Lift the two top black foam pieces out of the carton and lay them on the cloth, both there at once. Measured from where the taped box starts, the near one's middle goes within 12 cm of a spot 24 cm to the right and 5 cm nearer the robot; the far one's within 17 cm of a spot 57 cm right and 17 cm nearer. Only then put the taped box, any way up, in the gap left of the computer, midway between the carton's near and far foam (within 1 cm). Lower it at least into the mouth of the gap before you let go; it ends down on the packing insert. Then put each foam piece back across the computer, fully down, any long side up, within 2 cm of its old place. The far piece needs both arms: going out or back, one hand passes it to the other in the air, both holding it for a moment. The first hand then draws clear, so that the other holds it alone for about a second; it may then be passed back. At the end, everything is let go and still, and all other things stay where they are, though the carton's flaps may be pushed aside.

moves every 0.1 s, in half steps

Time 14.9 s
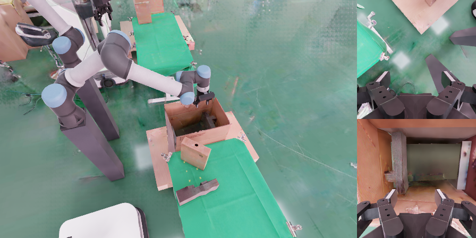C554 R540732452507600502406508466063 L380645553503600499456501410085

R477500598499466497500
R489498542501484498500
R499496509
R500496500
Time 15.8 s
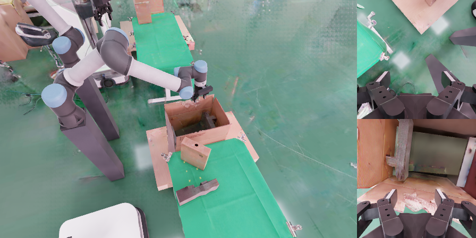C554 R538732461508600503411508456063 L380645553503600499456501410085

R532544512
R557592522
R572638531
R569670536
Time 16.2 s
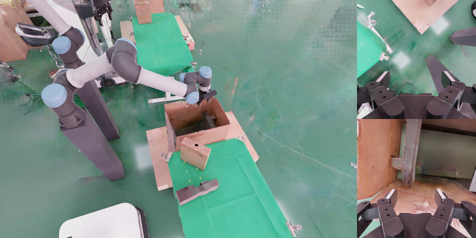C554 R548748465509600503411509456063 L380645553503600499456501410085

R556686540
R535680535
R516652528
R503604518
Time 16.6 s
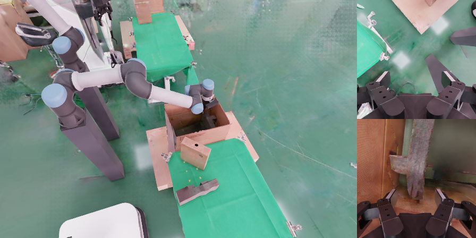C554 R555774470509600503411509456063 L380645553503600499456501410085

R497552510
R496522502
R496510500
R496512500
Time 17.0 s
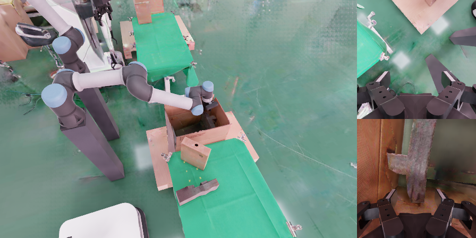C554 R556780471509600503411509456063 L380645553503600499456501410085

R493510500
R496510500
R496506500
hold
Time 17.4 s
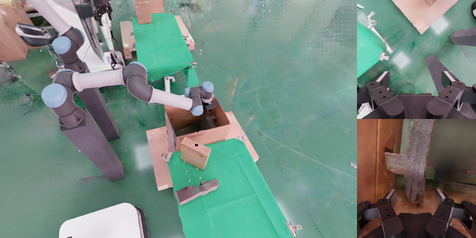C554 R555781471508600503411508456063 L380645553503600499456501410085

hold
hold
hold
R502528501
R503582499
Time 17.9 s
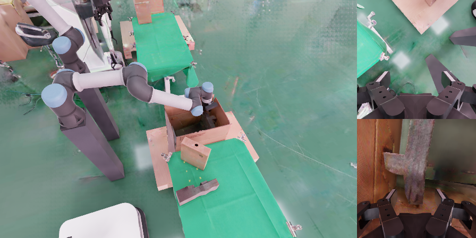C554 R555782471508600503411508456063 L380645553503600499456501410085

R498604499
R497572498
R497524498
R498504499
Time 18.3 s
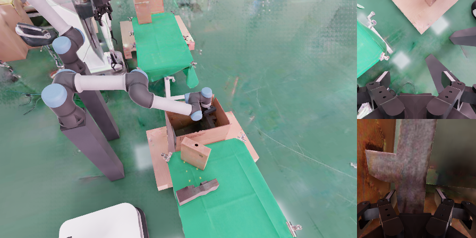C554 R555795471508600503411509456063 L380645553503600499456501410085

R498504499
hold
hold
hold
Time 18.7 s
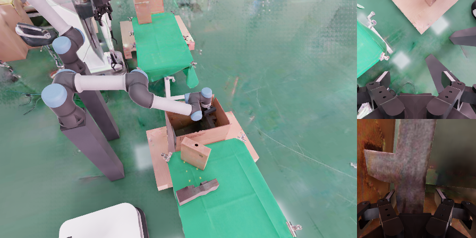C554 R555795471508600503411509456063 L380645553503600499456501410085

hold
hold
R498500499500500500460
R498500499500500500460
R501500498500500500460
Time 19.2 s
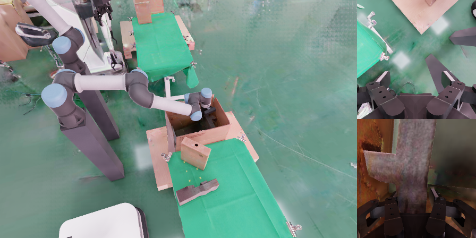C554 R555795471508600503411508456046 L380645553503600499456501410085

R503498499500500500460
R501500498500500500465
R498500499500500500465
R500498500500500500465
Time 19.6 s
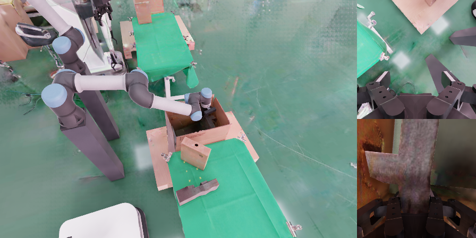C554 R555795471508600503411508456035 L380645553503600499456501410085

R500488500
R501462498
R498424499
R492382498499500502490
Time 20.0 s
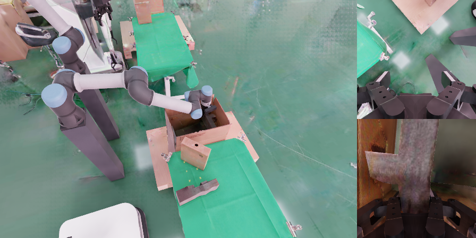C554 R555790471507600503411508456035 L380645553503600499456501410085

R481348496498500503490
R465324493
R444310493498500503490
R421306489498500503490
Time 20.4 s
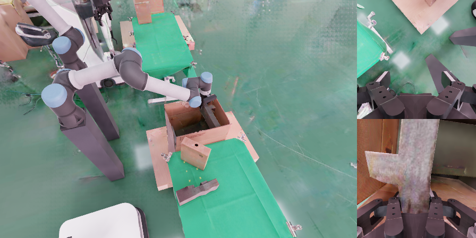C554 R546756470504600502410505456035 L380645553503600499456501410085

R403310487497500505490
R388320485
R379340485500500504490
R381364486500500504490
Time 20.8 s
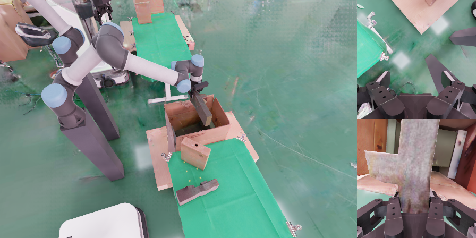C554 R526725467501600501410501456035 L380645553503600499456501410085

R391392487
R413422491
R443452494
R476478498
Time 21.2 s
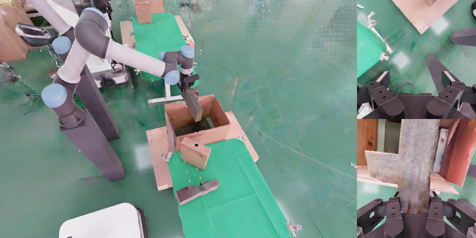C554 R512712465500600500410500456035 L380645553503600499456501410085

R493492500
hold
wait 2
R500498500500486500490
R500498500500474500490
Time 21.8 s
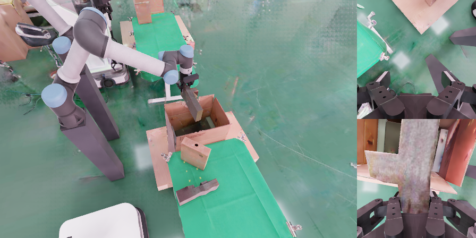C554 R511712465500600500412500452035 L380645553503600499456501410085

R500498500500450500490
R502500501500436500490
R502500501500418500490
R502500501500410500490
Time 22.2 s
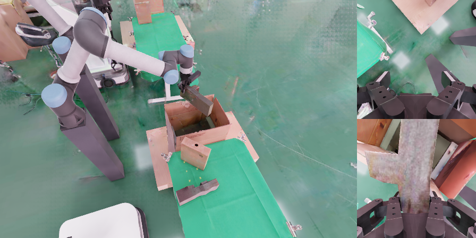C554 R511712465500600500440500420035 L380645553503600499456501410085

R499500502500406500490
R499500502500406500490
R500500500500406500490
R500500500500406500490
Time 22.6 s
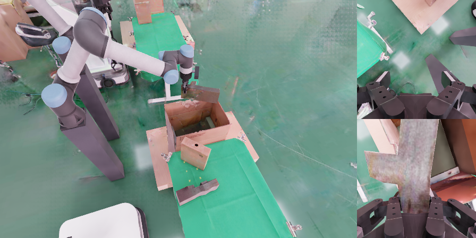C554 R511712465500600500496500400035 L380645553503600499456501410085

R500500500498406499490
R500500500498408499490
R499500502500408500490
R501500503500406500490
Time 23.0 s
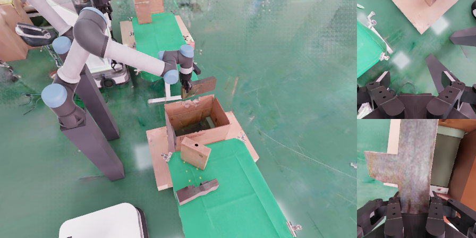C554 R511712465500600500553500415035 L380645553503600499456501410085

R501500503500406500490
R502500501500406500490
R499500502500408500490
R499500502500406500490
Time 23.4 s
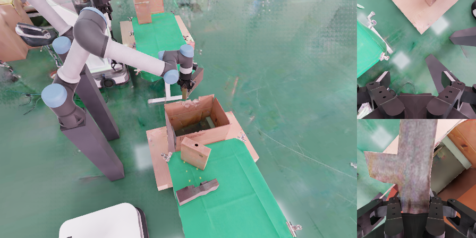C554 R511712465500600500588500453035 L380645553503600499456501410085

R500500500500414500490
R502500501500420500490
R502500501500440500490
R502500501500452500490
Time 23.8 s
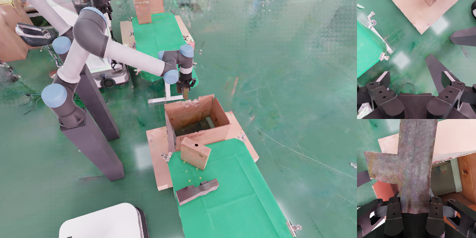C554 R511712465500600500600500506035 L380645553503600499456501410085

R502500501500476500490
R502500501500490500490
hold
hold
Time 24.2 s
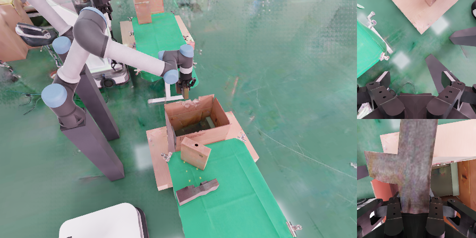C554 R511711465500600500599500513035 L380645553503600499456501410085

L505498499
L519494491497506501500
L544490480492510502500
L571484470487518502500
L595484461483522502500
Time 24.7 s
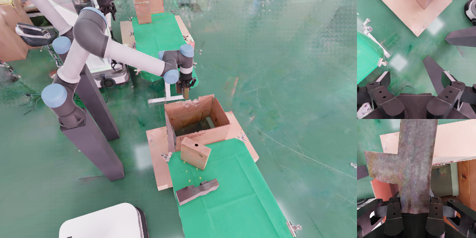C554 R512711465500600500599500513035 L388643549502600494450496414085

L617484455479526500500
L639490449475530499500
L659498447474534497500
L675510447471536494500
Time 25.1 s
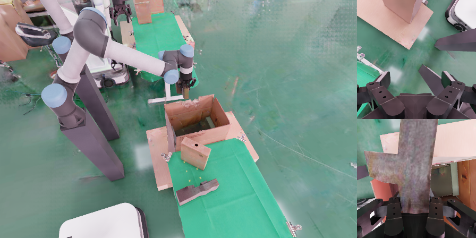C554 R512712465500600500599500513035 L414642540500598478434484427085

L686524447470538492500
L696540450467538490500
L698556454467538485500
L698574463465538484500
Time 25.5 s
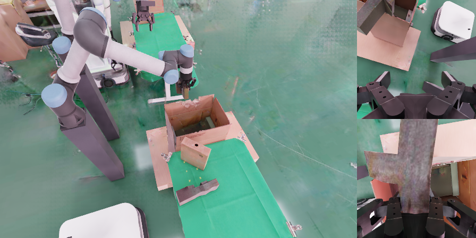C554 R512712465500600500599500513035 L449649531499591459417476449085

L691590470467538481500
L683604477466536478500
L668614482467532476500
L650622488469528475500
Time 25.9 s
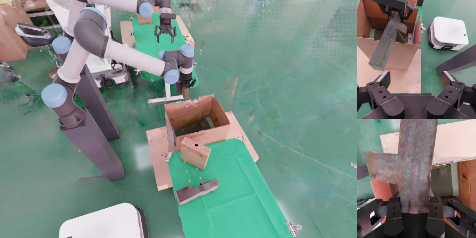C554 R511712465500600500599500513035 L482668526500581441405481474085

L633624494471526474500
L612622498475522476500
L591614502478520478500
L574602504482516480500
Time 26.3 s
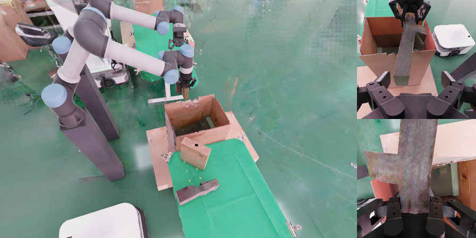C554 R511712465500600500599500513035 L502689526502570429401492490085

L555586505485512482500
L539566504486508487500
L521542503492506493500
L511520504
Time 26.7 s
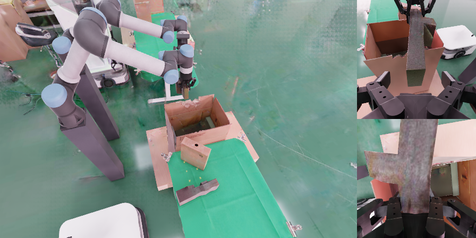C554 R511712465500600500599500513035 L508700526503565424400499496085

L502508504
L501504503
hold
hold
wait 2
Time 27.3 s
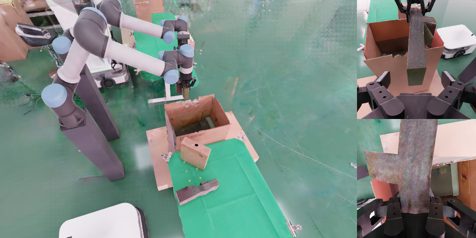C554 R511712465500600500599500513035 L509700527503565424400499496085

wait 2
L502526469
L504572414
L501590392
L499560427
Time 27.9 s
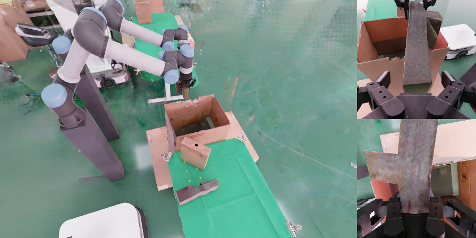C554 R511712465500600500599500513035 L509711514503565424400500496085

L498520476
L499504497
L499504497
hold
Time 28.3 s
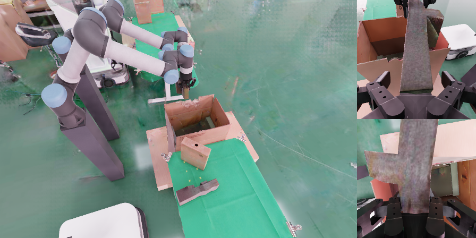C554 R511712465500600500599500513035 L509712513503565424400499496085

L499500497500500500460
L498500499500500500460
L498500499500500500460
L500498500500500500460
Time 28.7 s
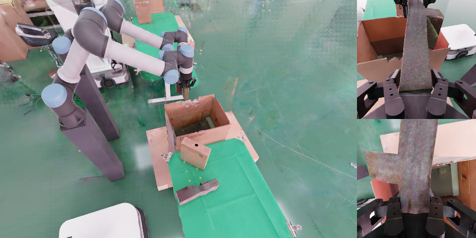C554 R511712465500600500599500513035 L509713512503565424400499496046

L501496498500500500460
L500496500500500500460
L500496500499500497461
L501496498499500497461
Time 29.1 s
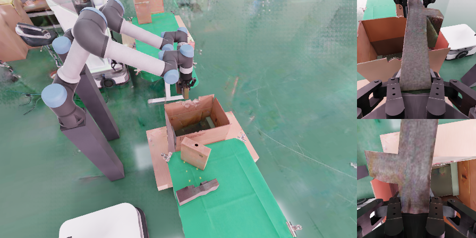C554 R512712465500600500599500513035 L509713512503564424400500496039

L501496498500500500461
L500494500
L500496500
L501496498
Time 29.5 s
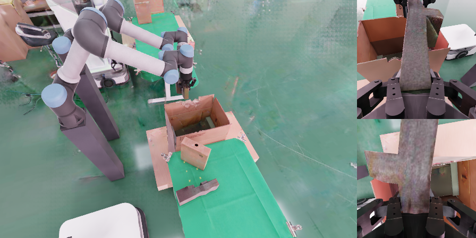C554 R512712465500600500599500513035 L509713512503565424400499496039

L501496498
L501496498
L501496498
L501496498
L501496498
L501496498
L501496498
hold
L501496498
L501496498
L501496498
R499500502500500500535 L501496498
R499500502500500500535 L501496498
R499500502500500500536 L501496498
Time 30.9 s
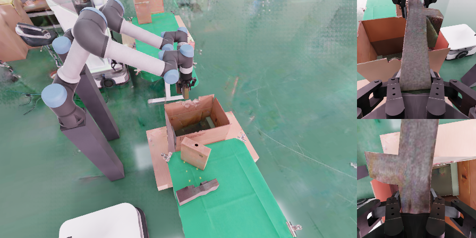C554 R512712465500600500599500513049 L509712512503565424400499496039

R498500499500500500527
R498500499500500500515
hold
hold
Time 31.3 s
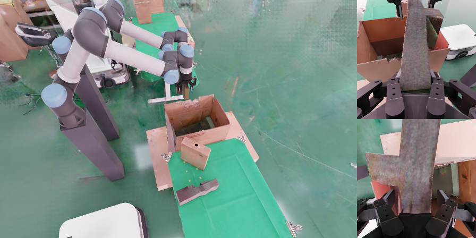C554 R511712465500600500599500513070 L509712512503565424400499496039

hold
R503468499
R503398502500496500500
R500336504500492500500
R497344505500492500500
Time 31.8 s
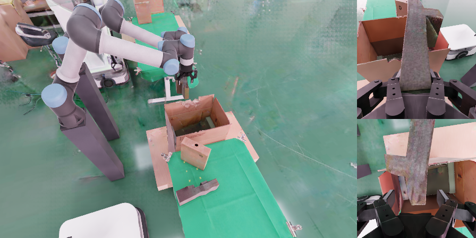C554 R511694465499600500599501516070 L509712512503565424400499496039

R496414502
R500474500
R502496501
R502496501
R503496499
hold
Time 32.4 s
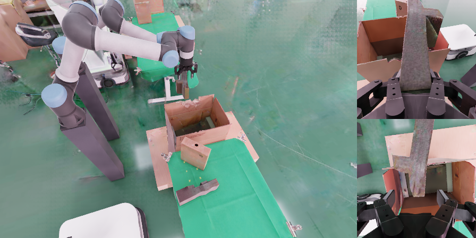C554 R511687466500600500599500517070 L509712512503565424400499496039

hold
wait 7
R503532499
R505600499500498500500
R504660498
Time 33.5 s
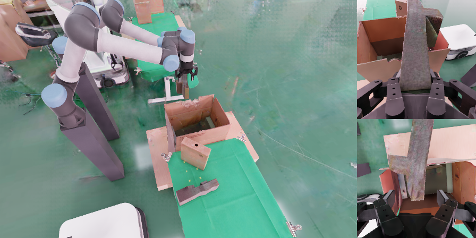C554 R512696466500600500598500517070 L509712512503565424400499496039

R499652497500496500500
R497584498
R497528498
R497508498
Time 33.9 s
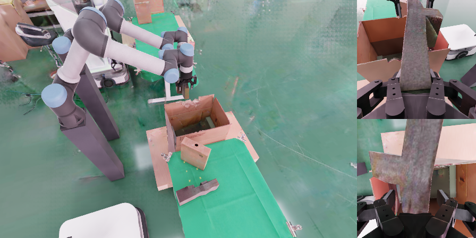C554 R512710465501600500598499519070 L509712512503565424400499496039

R498508499
R497506501
R499504502
hold
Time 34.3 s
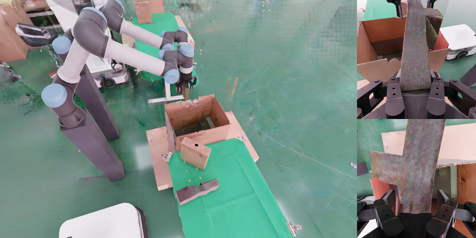C554 R512711465500600500598500519070 L509712512503565424400499496039

hold
hold
R500498500500500500460
R500498500500500500460
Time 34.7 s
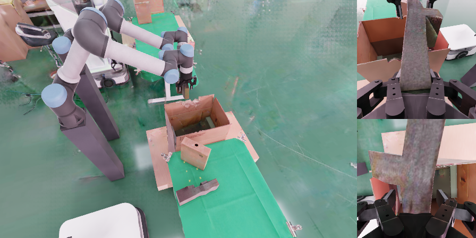C554 R512711465500600500598500519060 L509712512503565424400499496039

R500498500500500500460
R500498500500500500460
R500498500500500500463
R500498500500500500465
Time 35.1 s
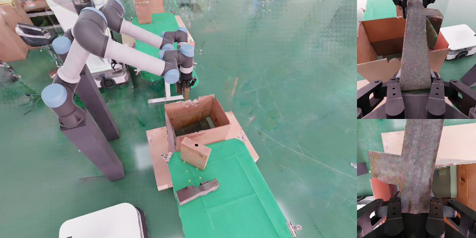C554 R512711465500600500598500519035 L509712512503565424400499496039

R500498500500500500465
R500498500500500500465
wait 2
L500500500500500500540
L500500500500500500540
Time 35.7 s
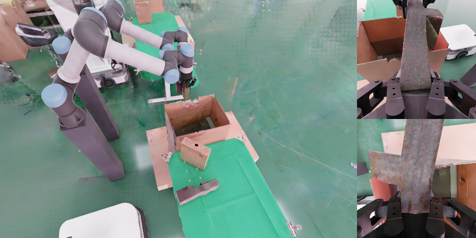C554 R512711465500600500598500519035 L509712512503565424400499496044

L500500500500500500540
L500500500500500500537
L500500500500500500524
L500500500500500500512
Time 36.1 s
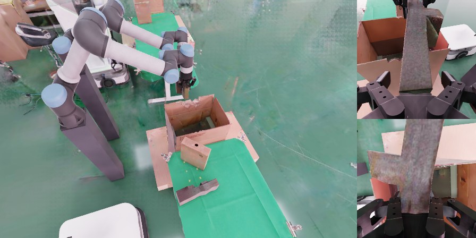C554 R512711465500600500598500519035 L509712512503565424400499496084

hold
hold
L501484522
L501448566
L497414605
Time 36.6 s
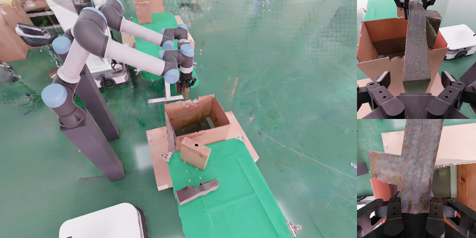C554 R512711465500600500598500519035 L509709516503565424400499496085

L494418598
L495456553
L496490514
L498502499
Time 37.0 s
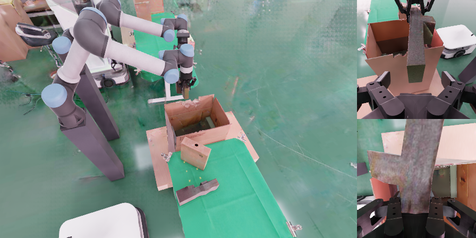C554 R512711465500600500598500519035 L508699529503565424400500496085

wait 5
R503500495500504500490
R513500478500510500490
R531500451500522500490
R549502420500536500490
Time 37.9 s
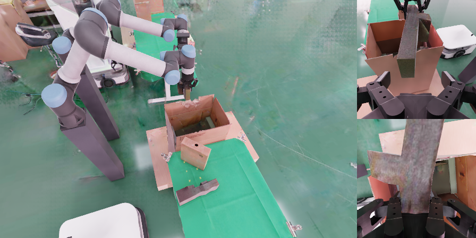C554 R515710460501600500599499510035 L508699529503565424400499496085

R561504392499548502490
R570504365499558502490
R573506339501566503490
R573508316502574501490
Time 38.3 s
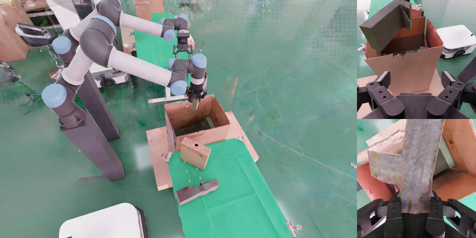C554 R528709435501600500596499473035 L508699529503565424400499496085

R566510296502580501490
R560510275499586502490
R548510259501590503490
R533510246501592503490
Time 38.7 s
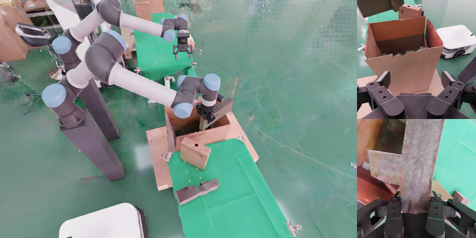C554 R539709394501600500568499427035 L508699529503565424400499496085

R516512238502594501490
R499512233502596501490
R481514236502594501490
R463514242501592503490
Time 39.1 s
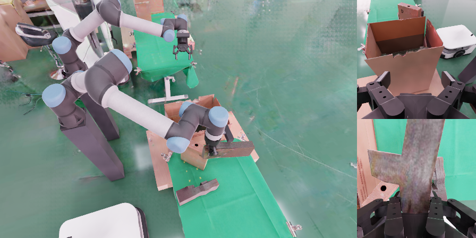C554 R539709346501600500515499401035 L508699529503565424400499496085

R450516253501588503490
R437516266502584501490
R427516284502580501490
R421516306502572501490
